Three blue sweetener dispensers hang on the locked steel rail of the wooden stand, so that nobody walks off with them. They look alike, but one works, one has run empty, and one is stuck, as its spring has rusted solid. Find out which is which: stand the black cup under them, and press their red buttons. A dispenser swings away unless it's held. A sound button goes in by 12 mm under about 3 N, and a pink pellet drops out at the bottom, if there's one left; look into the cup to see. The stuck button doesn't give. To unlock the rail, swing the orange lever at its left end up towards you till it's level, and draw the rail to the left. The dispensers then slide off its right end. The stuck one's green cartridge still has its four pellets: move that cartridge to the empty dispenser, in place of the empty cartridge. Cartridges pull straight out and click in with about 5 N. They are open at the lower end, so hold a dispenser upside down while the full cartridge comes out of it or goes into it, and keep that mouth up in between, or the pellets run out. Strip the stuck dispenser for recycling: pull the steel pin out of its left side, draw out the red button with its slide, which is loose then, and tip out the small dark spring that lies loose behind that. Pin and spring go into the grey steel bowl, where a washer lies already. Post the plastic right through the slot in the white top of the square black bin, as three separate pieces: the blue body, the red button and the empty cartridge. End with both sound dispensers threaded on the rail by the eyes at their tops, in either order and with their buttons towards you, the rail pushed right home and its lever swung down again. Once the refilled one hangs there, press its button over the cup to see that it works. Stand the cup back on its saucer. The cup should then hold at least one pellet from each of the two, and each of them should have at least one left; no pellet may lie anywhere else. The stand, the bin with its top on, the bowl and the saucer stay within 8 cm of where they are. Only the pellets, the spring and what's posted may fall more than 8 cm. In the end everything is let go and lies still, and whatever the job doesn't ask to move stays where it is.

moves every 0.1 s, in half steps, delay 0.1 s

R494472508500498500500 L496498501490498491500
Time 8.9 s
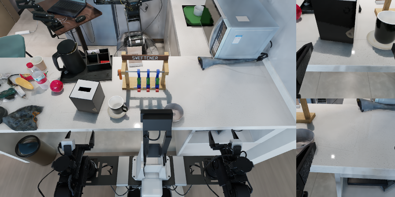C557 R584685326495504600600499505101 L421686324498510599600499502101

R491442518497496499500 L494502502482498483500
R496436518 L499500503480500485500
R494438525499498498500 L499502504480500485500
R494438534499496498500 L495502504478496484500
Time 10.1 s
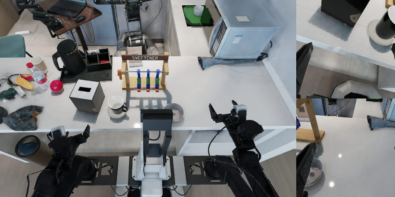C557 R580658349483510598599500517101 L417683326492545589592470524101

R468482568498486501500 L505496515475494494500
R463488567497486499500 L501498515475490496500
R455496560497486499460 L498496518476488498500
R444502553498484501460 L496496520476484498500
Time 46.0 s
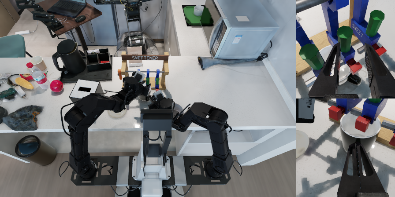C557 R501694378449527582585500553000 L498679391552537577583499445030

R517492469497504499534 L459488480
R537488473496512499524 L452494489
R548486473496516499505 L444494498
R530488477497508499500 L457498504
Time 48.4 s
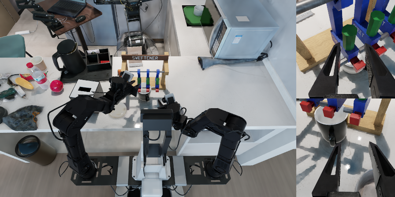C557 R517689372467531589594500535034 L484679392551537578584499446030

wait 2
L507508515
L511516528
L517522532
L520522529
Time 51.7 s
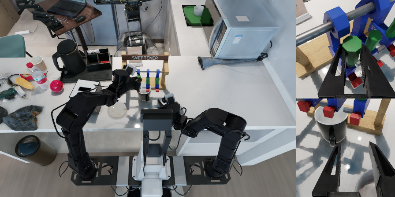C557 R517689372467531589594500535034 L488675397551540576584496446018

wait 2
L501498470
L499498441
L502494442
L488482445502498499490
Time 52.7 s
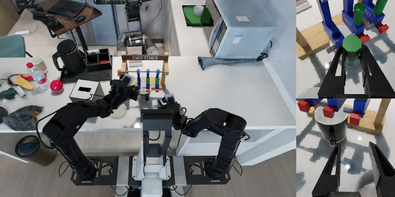C557 R517689372467531589594500535034 L484675381547542577585500448018

L433470482507488508490
L429468488507488508490
L425472491508488510490
L420474493508486510490
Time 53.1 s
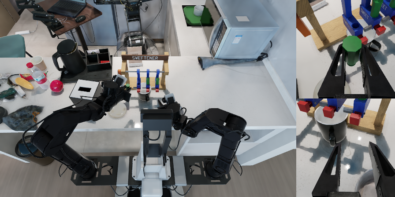C557 R517689372467531589594500535034 L472671379539542582588508454018

L418480496507488508490
L418484500506488506490
L420488501504488507490
L420492508504490507490
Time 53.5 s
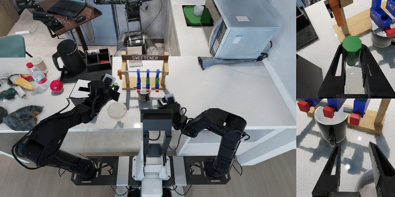C557 R517689372467531589594500535034 L457668379529541586591517461018

L420496514506490504490
L417500517506490504490
L419502517504490505490
L417504517502488506490
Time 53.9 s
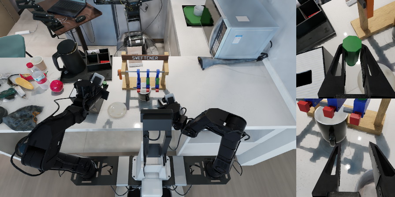C557 R517689372467531589594500535034 L443668381524540588591522465018

L420506518502490506490
L420508520502490506490
L420510520502490506490
L428508518504490505490
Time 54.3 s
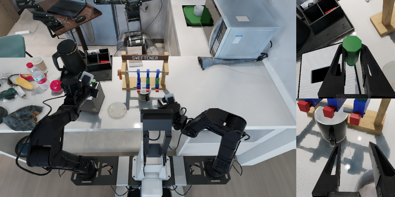C557 R517689372467531589594500535034 L428669385517539590592527471018

L451506512501492504490
L461508509
L463504508501498502490
L461504509501494504490
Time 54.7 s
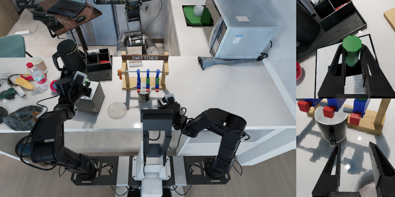C557 R517689372467531589594500535034 L419671387514539591592530474018

L471500508
L481504506
L485508505
L489512504
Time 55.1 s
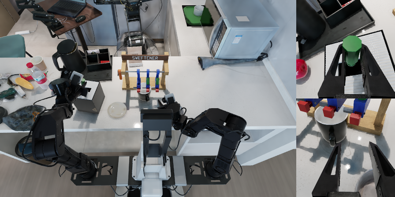C557 R517689372467531589594500535034 L415671388511538592592532476018

L490514501
L490516501500498500490
L490516501
L492512501
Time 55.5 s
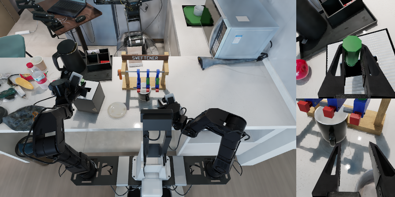C557 R517689372467531589594500535034 L413673388511537592592532476018

L494506500
hold
hold
hold
hold
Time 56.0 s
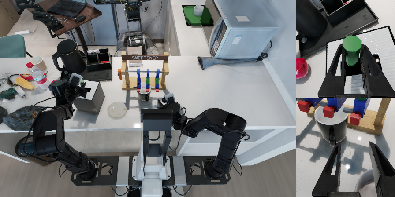C557 R517689372467531589594500535034 L412675389510538592592532477018

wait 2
L500500500499500484490
L500502500497498467490
L496506499496498461490
L496508499494498462490
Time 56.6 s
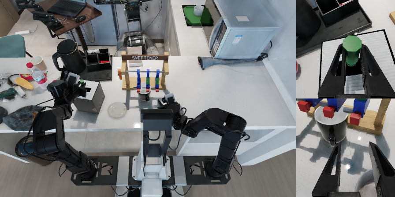C557 R517689372467531589594500535034 L413675388516537592596517476018

L494510500494498462490
L496508499496498461490
L496510499496498461490
L497512499494498462490
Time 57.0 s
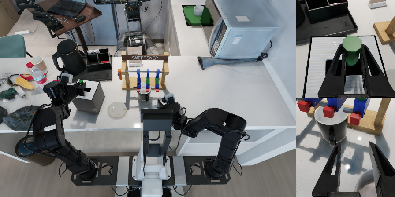C557 R517689372467531589594500535034 L413675388526533591596489476018

L496520499494498477490
L497524499497500491490
L499526498498500494490
L500522500
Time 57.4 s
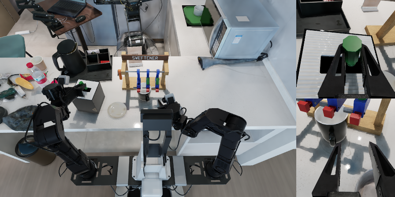C557 R517689372467531589594500535034 L412678388531531590594475477018

L500520500496500495490
L500518500
L499518498499498496490
L499516498
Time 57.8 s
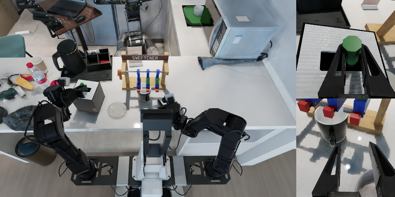C557 R517689372467531589594500535034 L412681388531531590593472477018

L499512498
L500506500
hold
hold
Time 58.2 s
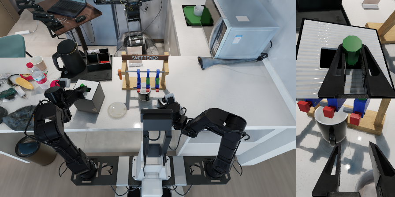C557 R517689372467531589594500535034 L412683388531531590593472477018

hold
L502500499499500498521
L502500499499500498521
L500500500500500500516
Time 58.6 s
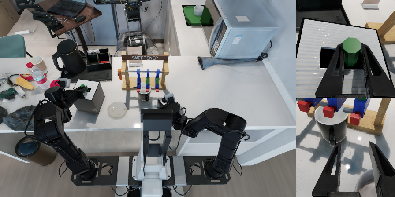C557 R517689372467531589594500535034 L412683388531531590593471477028

hold
hold
hold
hold
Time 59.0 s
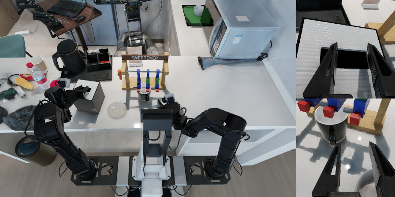C557 R517689372467531589594500535034 L412683388531531590593471477037

L496478482
L490456465
L509444465508496506500
L532446477514492510500
L565470487512494511495
